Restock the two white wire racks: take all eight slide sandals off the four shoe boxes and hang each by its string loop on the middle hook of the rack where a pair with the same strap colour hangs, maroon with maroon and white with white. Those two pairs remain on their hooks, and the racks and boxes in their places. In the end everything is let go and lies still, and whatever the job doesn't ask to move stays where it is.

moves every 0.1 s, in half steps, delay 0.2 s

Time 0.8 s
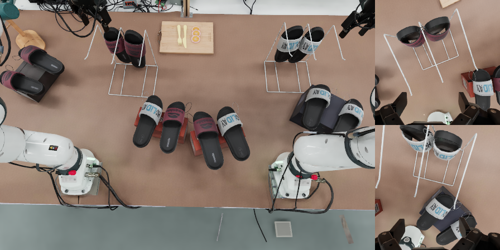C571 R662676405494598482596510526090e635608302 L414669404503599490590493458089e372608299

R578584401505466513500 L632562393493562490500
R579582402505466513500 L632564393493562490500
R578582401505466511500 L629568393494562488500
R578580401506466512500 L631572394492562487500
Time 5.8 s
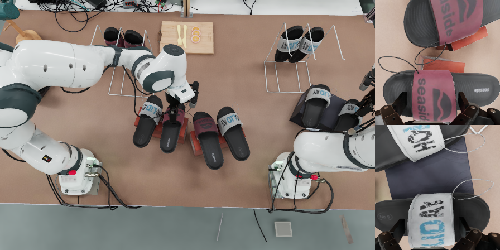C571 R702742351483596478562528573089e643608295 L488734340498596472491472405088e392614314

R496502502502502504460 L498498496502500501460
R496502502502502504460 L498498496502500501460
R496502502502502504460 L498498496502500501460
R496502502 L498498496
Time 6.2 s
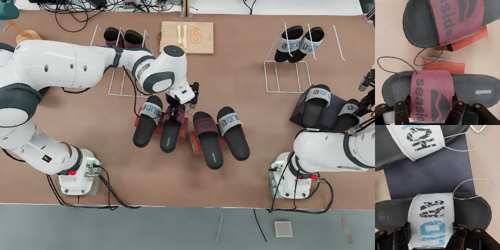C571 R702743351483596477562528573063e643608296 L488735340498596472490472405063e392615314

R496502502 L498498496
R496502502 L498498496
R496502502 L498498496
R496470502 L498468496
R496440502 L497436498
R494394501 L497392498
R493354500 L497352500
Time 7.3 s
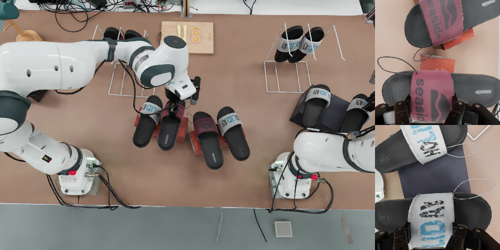C571 R703728352481596478562529573062e642608289 L488720340496597475489475404063e389612308

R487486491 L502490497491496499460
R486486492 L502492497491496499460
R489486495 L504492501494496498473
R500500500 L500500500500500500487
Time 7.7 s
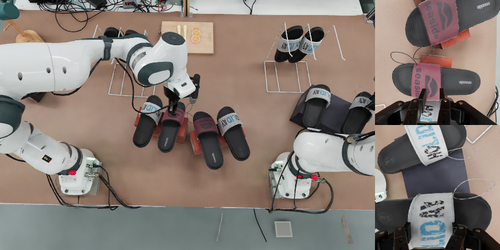C571 R702725352481596479563528573062e641608286 L487716340497597475490475404020e387611306

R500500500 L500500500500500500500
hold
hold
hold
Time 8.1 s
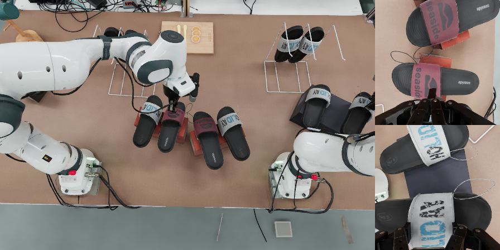C571 R702725351481596478563529572062e641608286 L487716340497596474491474404000e387611306

hold
L504518512498508499540
L506534526497514500540
L506548526497516500540
L508556523498514499540
L510556517500512497540
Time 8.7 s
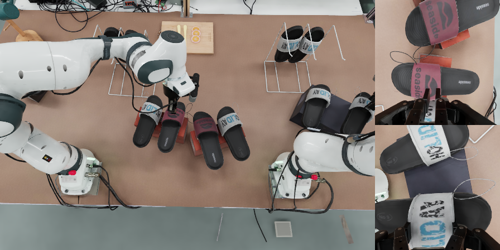C571 R702725351481596478563529572062e641608286 L487717340497596473490473404020e388612307

L510554510501510498540
L506540509504508498537
L503526510506508499523
L502518511506508499511
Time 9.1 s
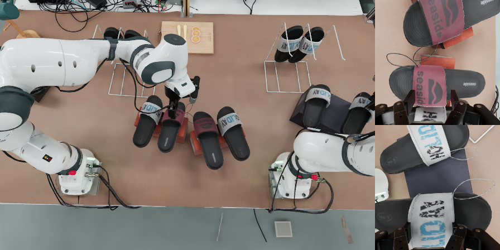C571 R702725351481596478563529572062e641608286 L487724341496595470487470406072e390613311

L500514510508508499500
L500512510507508497500
L500512510507508497500
L499528502506506499500
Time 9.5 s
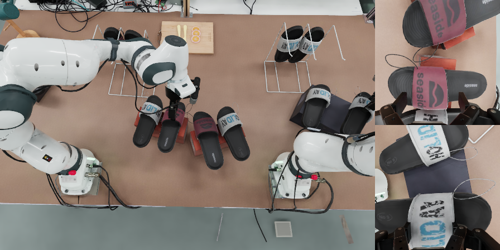C571 R702725351481596478563529572062e640608285 L488725341496595470487470406089e391614312

L496544495
L498554486
L500558483
L501544488500500500460
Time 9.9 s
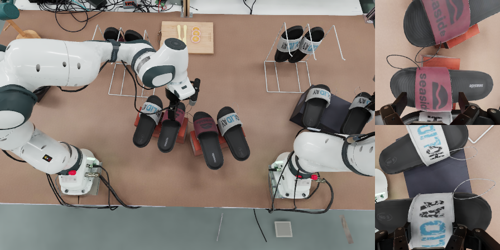C571 R702725351481596478563529572062e640608285 L487728341496596473484472405089e391614312

L501526491500500500460
L502510497500500500460
L501502498502500501460
L501502498502500501460
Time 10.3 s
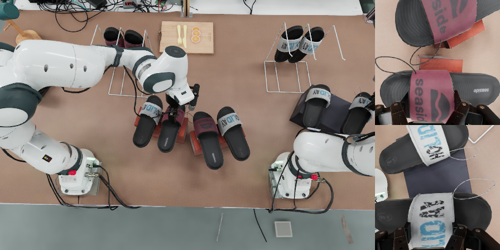C571 R702725351481596478563529573062e640608285 L487734340496596472484472405071e392615314

L501502498502500501460
L501502498500498500460
hold
hold
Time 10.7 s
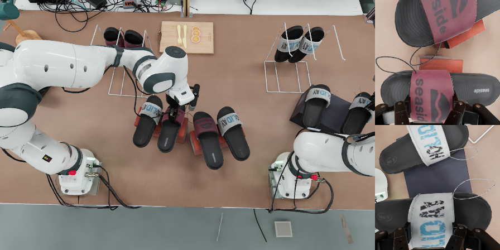C571 R702725351481596478562529573062e641608285 L487735340496596473483472405064e392615314

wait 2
L506486492
L509470484
L512440479
L515412476
L510384475
L506366477
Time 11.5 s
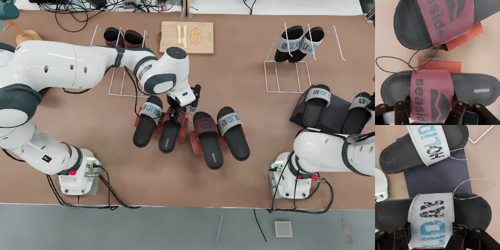C571 R702725351481596478562529573062e641608285 L488734339496596473484473405064e393615314

L500390483
L496422485
L495454487
L495474487
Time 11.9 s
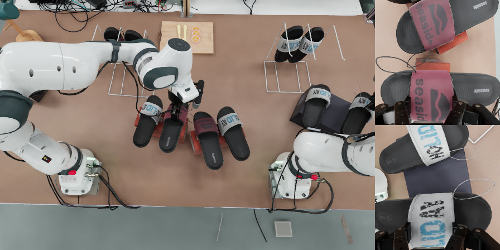C571 R702725351481596478562529573062e641608285 L491720337496597474483474405063e390613309

L496482492
L497486498
L497490500
L498492503
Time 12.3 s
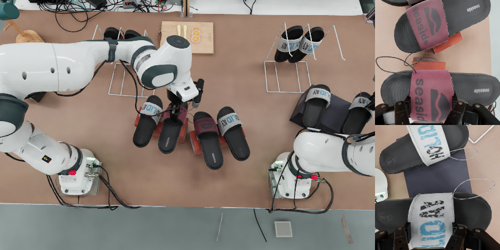C571 R702725351481596478562529573062e641608285 L490717335496596473484473405063e389612307

L498496503
hold
hold
hold
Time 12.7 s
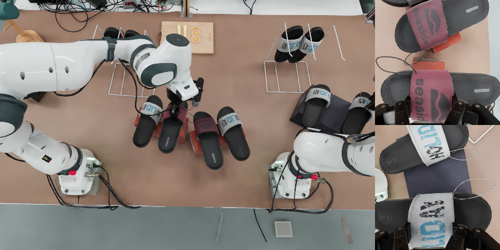C571 R702725351481596478562529573062e641608285 L490715335496596472485472405063e389612307

hold
R512490525503500482490 L505486528517498497490
R521480549508502464490 L510470556532496496490
R533460585517502438490 L518444603560490491490
R537444607523504418490 L522424638582486487490
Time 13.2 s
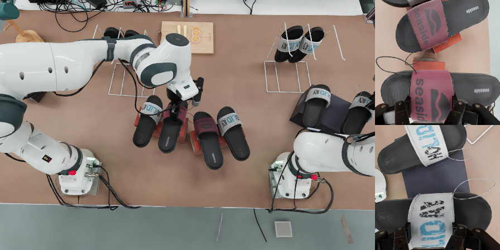C571 R702725352482596479563528573062e641608285 L490715335496596473485472405063e389612307

R529434608531504414490 L523416651593486483490
R522432601536502418490 L519420650595486479490
R517438576539500427490 L511440630588490476490
R519444560541498436490 L504460613581494476490
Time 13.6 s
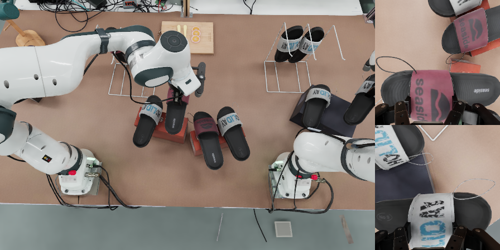C571 R710717371523597492568490573062e636608281 L494704357503599513492513401063e385610301

R513454541539498449490 L497478588565498477490
R506460529537496458490 L493488569557500479490
R502464518533496467490 L491490550548504477490
R498466513532494471490 L491488540545506478490
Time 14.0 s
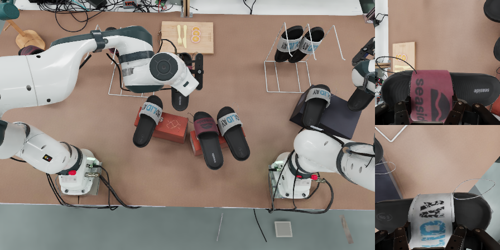C571 R712709383552584512558454567062e630609275 L496696375512585551502551414063e382609295

R491464509533492477490 L486486527539508479490
R488464506534492480490 L482484519537508479490
R483462500533490484490 L478482511533512477490
R478458497535488488490 L473480503532512476490
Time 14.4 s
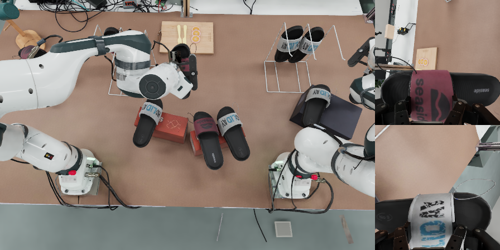C571 R711703388562573530548435559062e624610272 L495694383520570568509568427063e380609292

R470454491537486492490 L461474497530516475490
R464450485540484496490 L447468492530518475490
R455446478542480503490 L429458482527520475490
R448442470543478508490 L414450473525520476490
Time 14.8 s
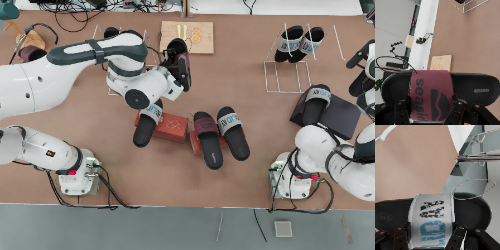C571 R707697390562562548541422548062e619612268 L491691387531555578517577439063e378609286

R437440465546472518490 L388440460518522478490
R424438466549466525490 L369432449511522481490
R404448466549460532490 L347434436500522486490
R391456467547456538490 L334440422494522488490
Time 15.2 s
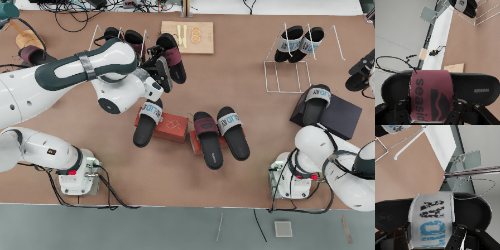C571 R701691387554554565540416537062e618616259 L482685388543541580522582447063e374610276

R374478474542452544490 L325466418486518495490
R365496483535448547490e606586413 L320490419481516499490
R362530491523446548490 L322532426477510505490
R362554501514446546490 L328564432478506511490
